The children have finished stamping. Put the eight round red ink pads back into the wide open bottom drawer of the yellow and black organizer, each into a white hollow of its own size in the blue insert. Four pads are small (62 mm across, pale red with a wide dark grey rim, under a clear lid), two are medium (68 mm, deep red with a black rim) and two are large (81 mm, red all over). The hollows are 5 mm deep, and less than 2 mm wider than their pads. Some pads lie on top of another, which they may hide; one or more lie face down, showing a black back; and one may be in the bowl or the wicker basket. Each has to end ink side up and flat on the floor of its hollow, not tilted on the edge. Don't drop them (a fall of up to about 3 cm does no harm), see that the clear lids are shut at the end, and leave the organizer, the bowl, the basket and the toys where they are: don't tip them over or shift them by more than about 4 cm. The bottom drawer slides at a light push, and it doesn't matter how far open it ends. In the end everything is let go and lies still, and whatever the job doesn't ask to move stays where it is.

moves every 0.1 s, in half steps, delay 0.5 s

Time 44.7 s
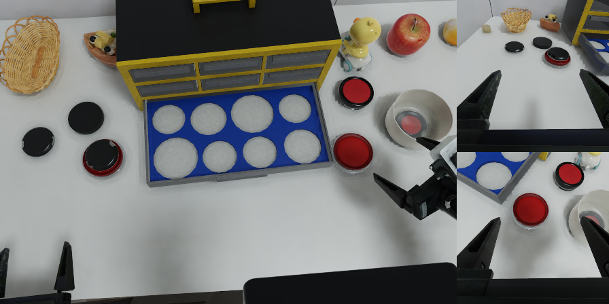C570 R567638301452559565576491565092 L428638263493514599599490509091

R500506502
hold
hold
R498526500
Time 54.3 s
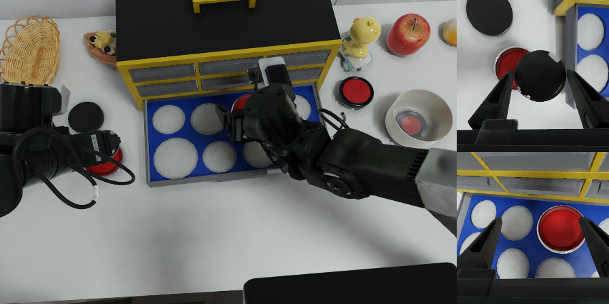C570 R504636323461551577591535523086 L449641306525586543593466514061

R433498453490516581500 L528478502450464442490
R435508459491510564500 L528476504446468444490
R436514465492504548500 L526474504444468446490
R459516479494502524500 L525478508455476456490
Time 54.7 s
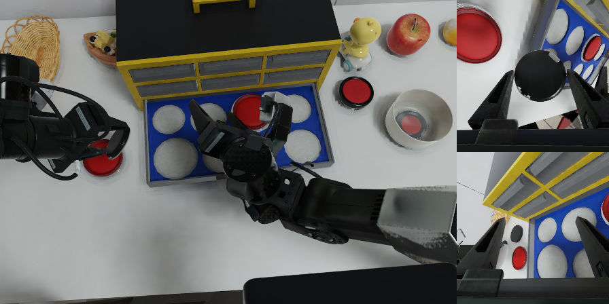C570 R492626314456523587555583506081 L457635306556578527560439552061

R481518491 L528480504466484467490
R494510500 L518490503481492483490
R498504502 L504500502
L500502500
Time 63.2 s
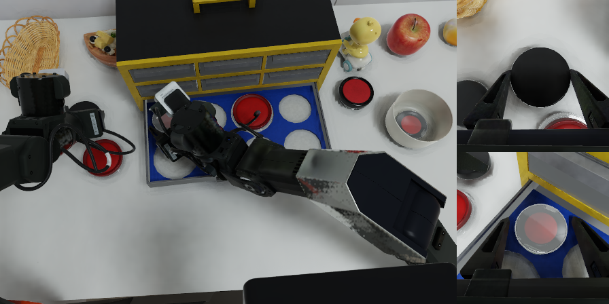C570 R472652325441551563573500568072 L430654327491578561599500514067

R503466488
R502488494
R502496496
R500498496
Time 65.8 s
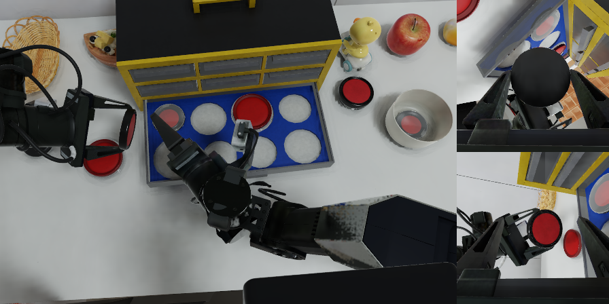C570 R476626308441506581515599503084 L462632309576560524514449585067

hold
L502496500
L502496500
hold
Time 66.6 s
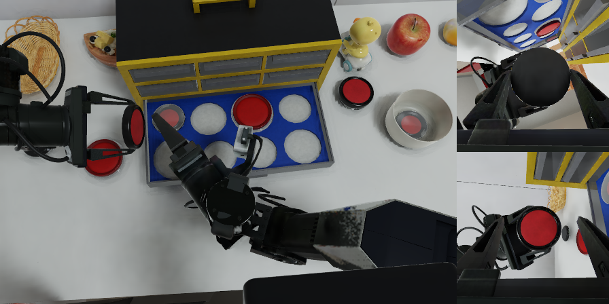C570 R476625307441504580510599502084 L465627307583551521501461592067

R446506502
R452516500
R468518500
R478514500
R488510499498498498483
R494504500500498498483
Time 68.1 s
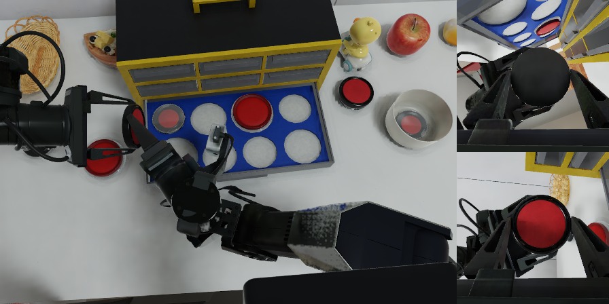C570 R466625308441504581511599502068 L465627307583551521501461592067

hold
hold
hold
hold
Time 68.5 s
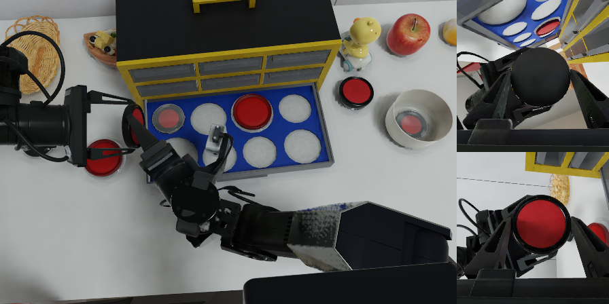C570 R466625308441505581511599502067 L465627307583551521501461592067

L502500498500500500519
L502500498500500500519
L500500500500500500514
hold
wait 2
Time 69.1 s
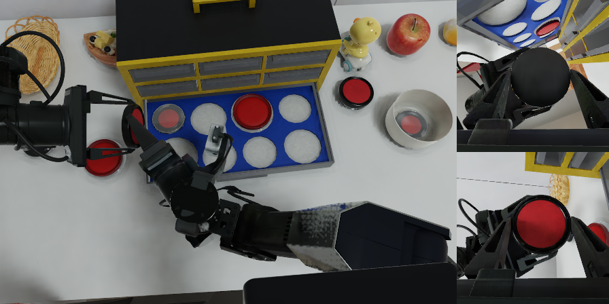C570 R466626308441505581511599502067 L465627307583551521501461592070

hold
R504498500 L494502502
R506498498 L488502501
R512498499 L472502502
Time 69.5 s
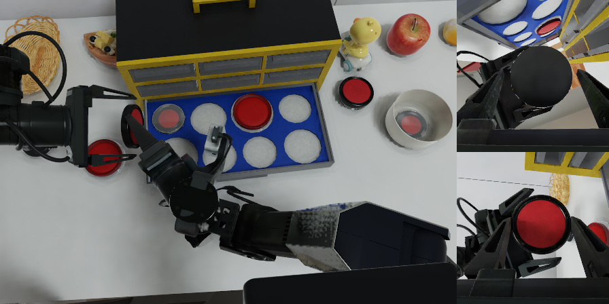C570 R466626308441505581511599502067 L465627307583551520502461592085

R518500499 L458504505
R527500508507494481490 L445516510509500513500
R533500517517490459490 L441526512522504528500
R542504531525486440490 L433532511533508547500
R543508535528480428490 L429536513539512561500
R551510536528476426490 L425530514541516565495
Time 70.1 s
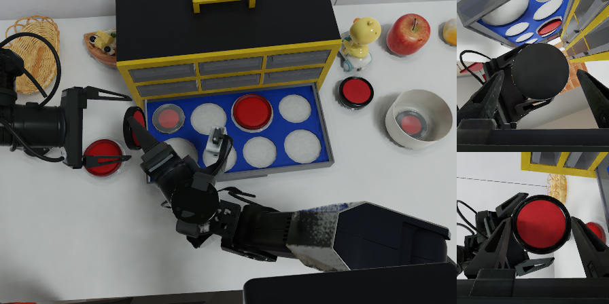C570 R467628307441506581513599502067 L461627307584551519503460592085

R554512532528472426490 L423526514539516567495
R560514527528466428490 L416530518535516571495
R564514523525462430490 L416530518533516571500
R573514516523458432490 L416530520527514572500
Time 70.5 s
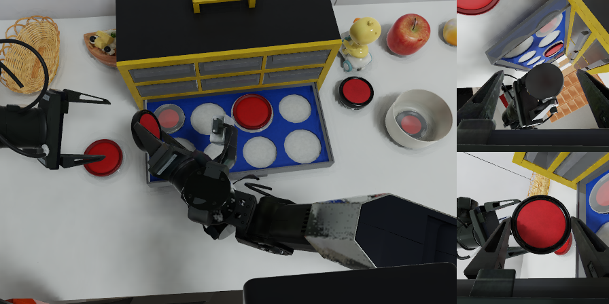C570 R471632309435520574551583522067 L448634309566570527525446580085

R579514510521454433490 L415530516522512574500
R567510511516460451490 L419526512520510576500
R555510514511468465490 L421524506516508575500
R535510517505486482490 L444524500512506559500
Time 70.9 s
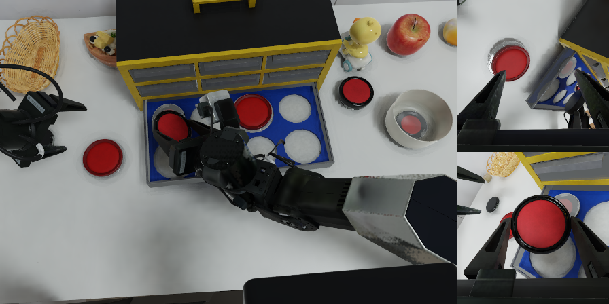C570 R481639312434544561575538554067 L432640313530586542563449559079

R521510518 L458528495507502545500
R509504511 L481526493502502522500
R506502506 L498520496
R504502504 L500510498
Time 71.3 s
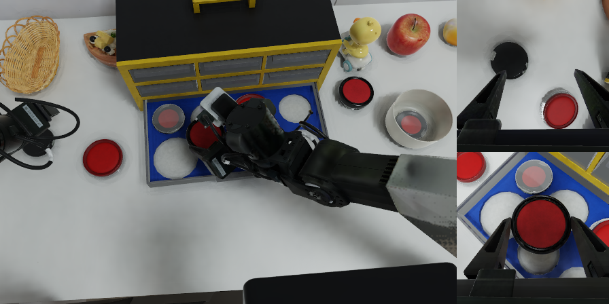C570 R493645312438564546561501579067 L413645316485583554586485548079

R504500504
R504500504
R504502504
R504500504
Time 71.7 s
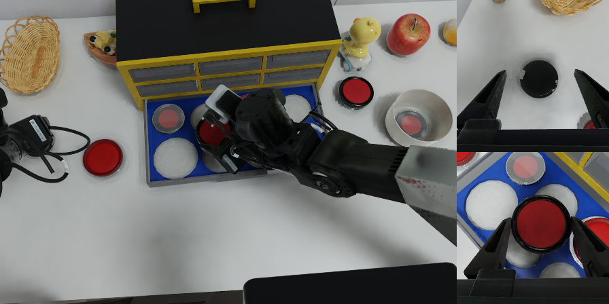C570 R495645314439565546560500580067 L407649316470577557588500547079

hold
hold
hold
hold
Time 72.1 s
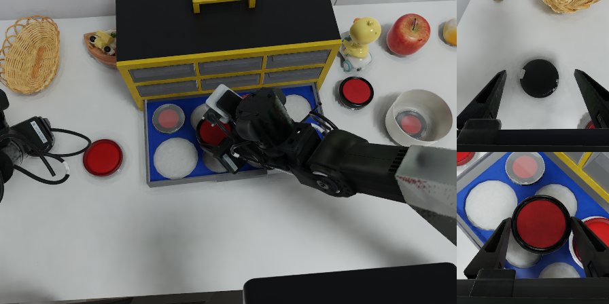C570 R495646314439565546561500580067 L407650315470577557588500547079

R493502517 L502524500
R485506535 L504548498
R482514551 L504558494
R484528553 L502550494
R489536541 L502530498498500500495
R492536527 L502518498498498500495
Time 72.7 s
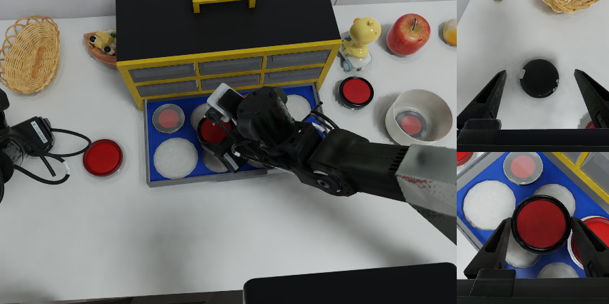C570 R495645314439565546560500580067 L407651316470576558588499547079

R495530512 L500506500500500500483
R498522506 L502502500500500500485
R498516502 L500500500500500500478
R500512500 L500500500500500500484
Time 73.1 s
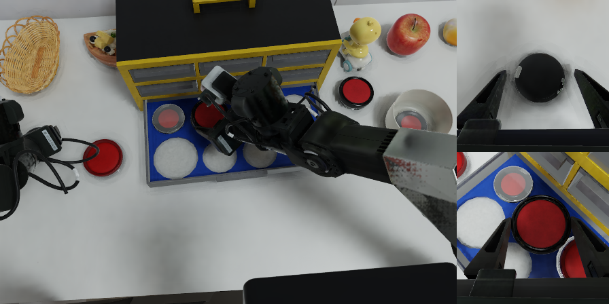C570 R492647324439564547561500579067 L408660315470577556588500547076

R500510500498500498514 L500486500500500500485
R500506500498500498505 L502474502500500500485
R492506493 L500446502500500500485
R487506485 L500420506
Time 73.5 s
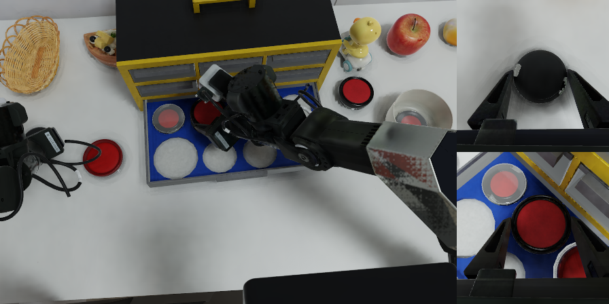C570 R492650325439563547561500579067 L408661315470577556588500547061

R489506487 L499438508506500500490
R491506489 L502468506506500500490
R500500502500500500506 L502494500
R505494510500500500506
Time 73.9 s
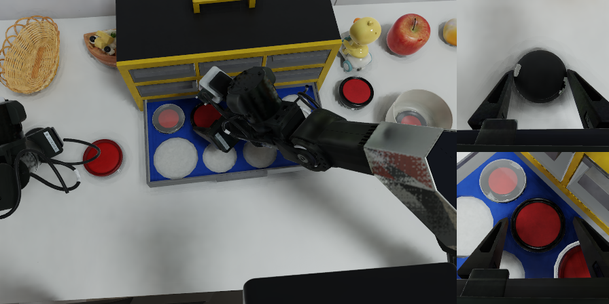C570 R492651325439564547561500579072 L408658314470579554588501547061

R505482508
R504468506
R508452495
R515440487
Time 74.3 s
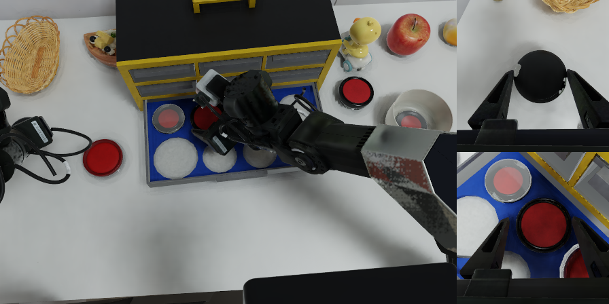C570 R491651324439565546561500580075 L407650315470577556588500547061

R511450489
R504466496
R500486498
R500496498
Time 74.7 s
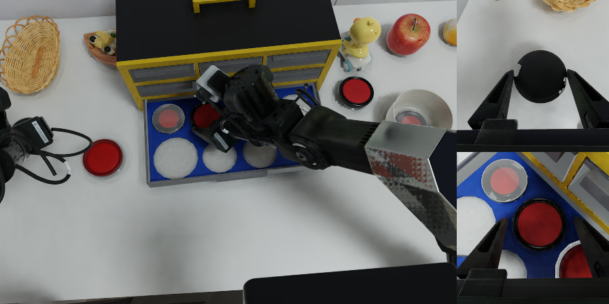C570 R492649324441567545561501579077 L408650316470577556588500547061

hold
hold
R488486495491514513500 L522490500502496478490
R479472492484528527500 L544478501503492456490
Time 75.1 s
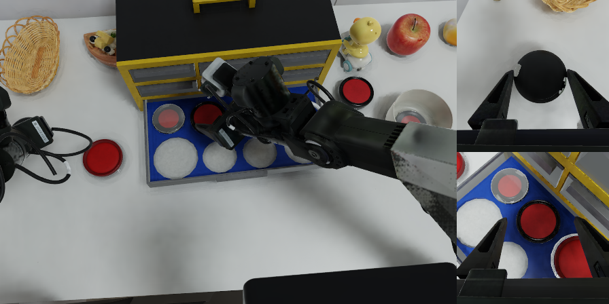C570 R494643323440565546561501579077 L408650316470577556588500547061

R465464483475538544500 L566468499503488436490
R456462477470544558500 L581466496500482422490
R460470471465544562500 L585466490492480417490
R463478465463540561500 L583466486486480417490
R467476463461536561500 L581466486480478420490
R467474461459532563500 L581468486474478422490
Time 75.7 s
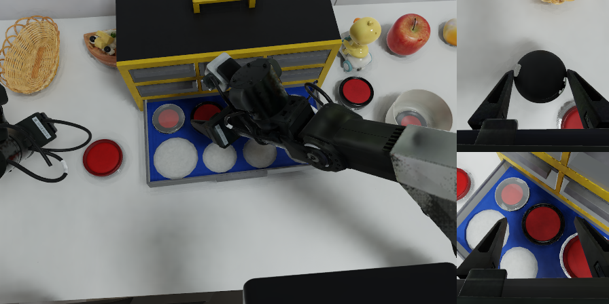C570 R489637322436557551575529560077 L420647315497583555579468553061

R469472462459530565500 L583470486468482423490
R471474460459528565500 L583472486462484425490
R471482462466518552500 L581472486455486426490
R469488466473512540500 L579470484451490430490
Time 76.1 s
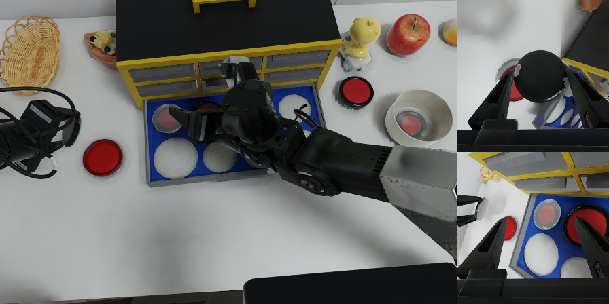C570 R483633318431544558567569526077 L436641313534580550544439566061

R479496480486506521500 L569472487458494447490
R489504487 L563476491467498459490
R496508496 L536484497486500479490
R498508498 L512498497
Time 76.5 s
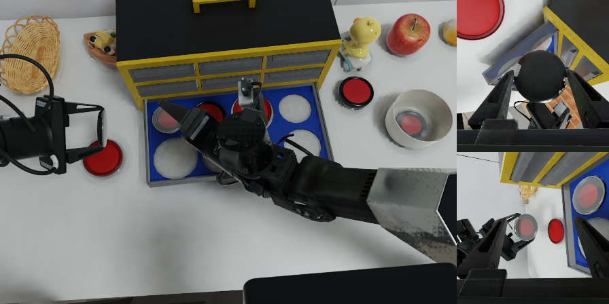C570 R478627312427530562531595491077 L453634310569562538499448585061

R498506498
R498506498
R500504498
hold
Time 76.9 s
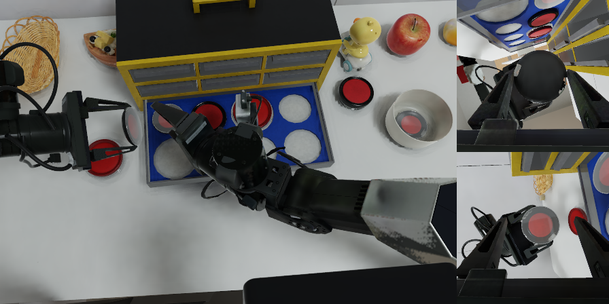C570 R476625310426525562520597485077 L465628308584546528484473595061

hold
hold
hold
R476504498
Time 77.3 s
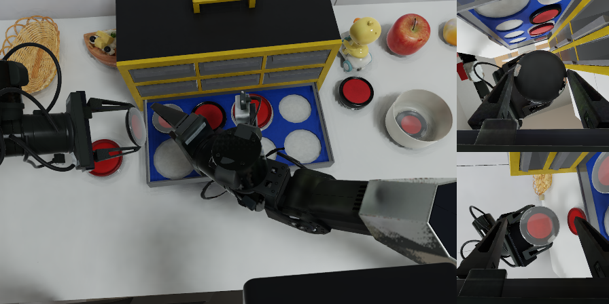C570 R476626309426526562521597485077 L465629308584546528484473595061

R454508497
R446514494
R454520493
R470518496
R480512498
R490506501498500500483
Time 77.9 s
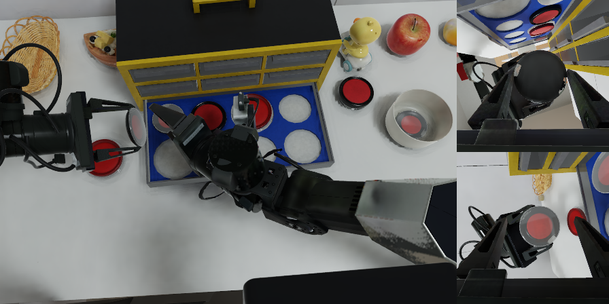C570 R472625309426525563520597485077 L465629308584546528484473595061

R496502500498500500483
R498500500498500500490
hold
hold
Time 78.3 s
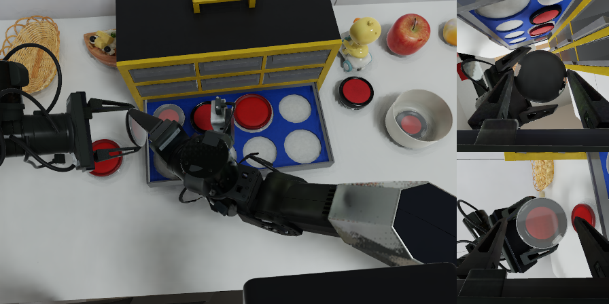C570 R466628308426526562521597485077 L465629308584546528484473595061

hold
R500500500500500500485
R500500500500500500485
R500500500500500500486
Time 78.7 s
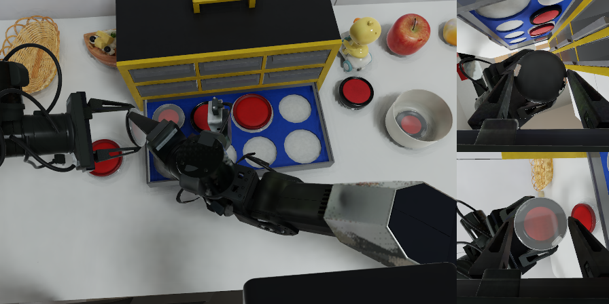C570 R466628308426526562521597485061 L465629308584546528484473595061

R500500500500500500486
R500500500500500500486
hold
hold
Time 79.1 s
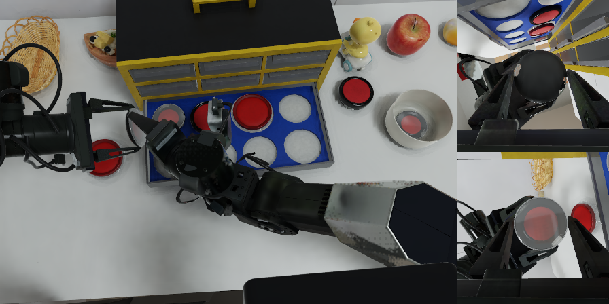C570 R466628308426526562521596485061 L465629308584546528484473595061

hold
hold
L500500500500500500518
L500500500500500500518
L500500500500500500513
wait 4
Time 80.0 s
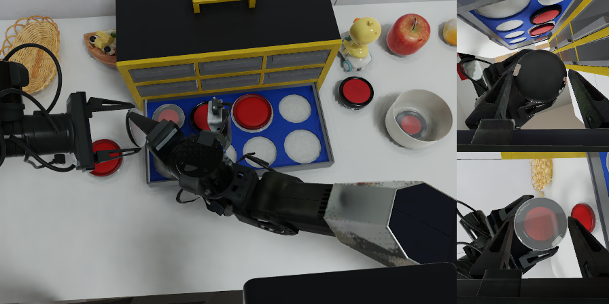C570 R466628308426527562522596484061 L465629308584546528484473595076

R502498500 L494502500
R504498500 L488502499
R512498501 L472506498
R518496503 L458508497
R543508513497508486490 L454522501503504518500
R566510525496514472490 L456532505509512537500
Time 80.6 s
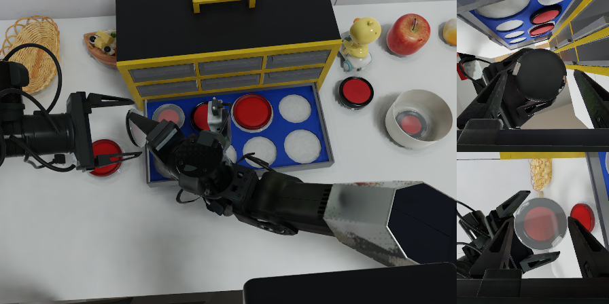C570 R466629308426527562522596484061 L465629307585546527485472595077

R596516531494522451490 L463534505518526556500
R614516533491526439490 L466536503521536568500
R626506526493526433490 L470530498521544572508
R633500524495524431490 L474528494519548570508
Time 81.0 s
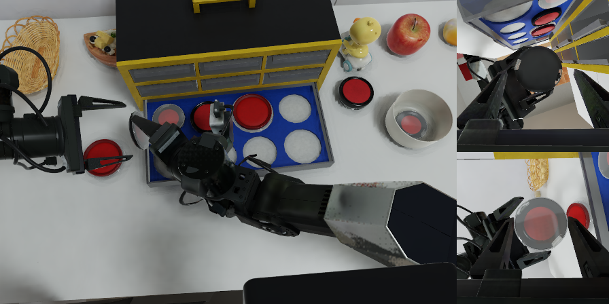C570 R468631308428531562526595483061 L460631306583549526489469594077

R637504520493520429490 L474528494517552567510
R637510520493518427490 L474530494513554565507
R637514522492516423490 L476528496511554565500
R635520522488512421490 L476526498509556565500
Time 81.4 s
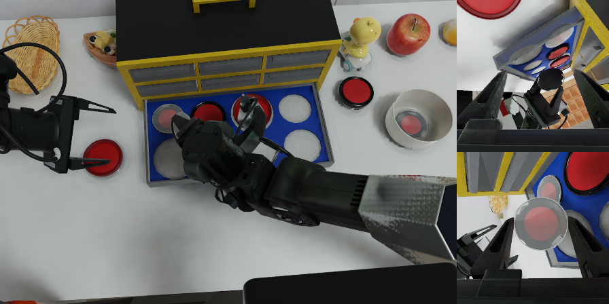C570 R490639313459560569560575470061 L451638307558579519529459586081

R606528526489510435490 L482526501506546553500
R582530526490508449490 L488530501503534540500
R545528521494504471490 L494528500500518522500
R519524517497502488490 L500524498497506508500
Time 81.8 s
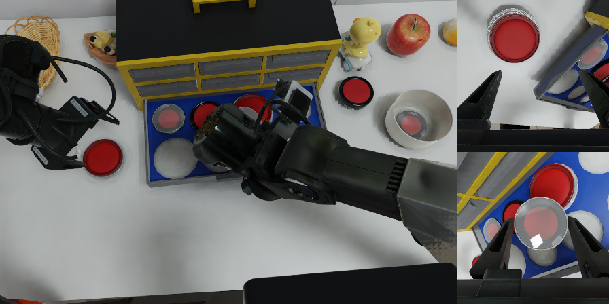C570 R517638315502573569584535460061 L444644306519597515575476562090

R507514511 L498514498
R506508504 L498508498
R506504502 L498504498
R506504502
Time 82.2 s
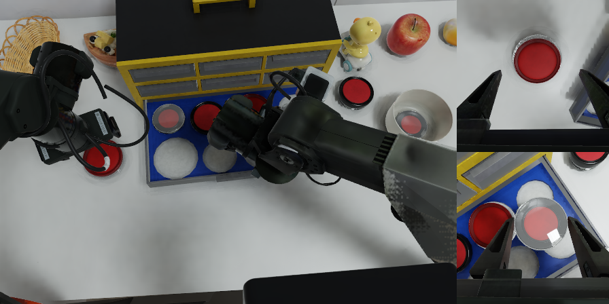C570 R534642319531571564589502455060 L442648306494598517592499540090

R506504502
R504502502
R504500502
hold
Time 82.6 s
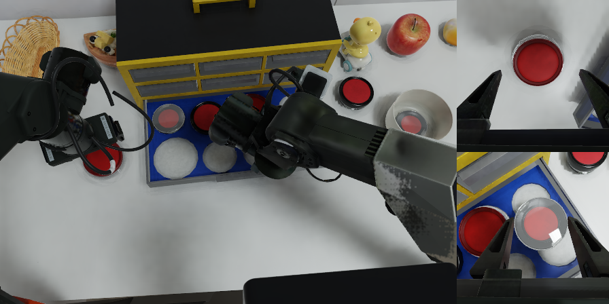C570 R534644320531571563589501455060 L441650306493598516592500539090

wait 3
R501506516 L500524500
R502510532 L500546498
R505522542 L498552494
R505530544 L498544494
R506532533 L498528498
R504534520 L498516498
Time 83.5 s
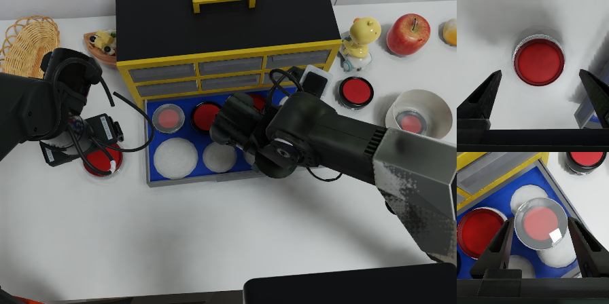C570 R534644321532570564589500455060 L441651307493598517592500539090

R501530508 L498506500500500498489
R500524502 L498502500500500498489
R498516498 L498500500500498500479
R498512498 L500500500500498500484
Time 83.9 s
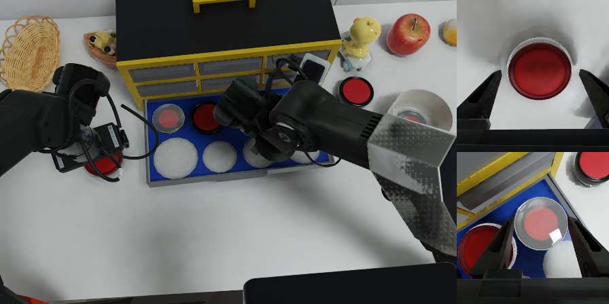C570 R535647329532570564589501455060 L441660306493598516592500539090

R498508500498500502514 L500486500500500500486
R498506500 L500474500500498498486
R498500500498500502507 L500446502500498498486
L500424504
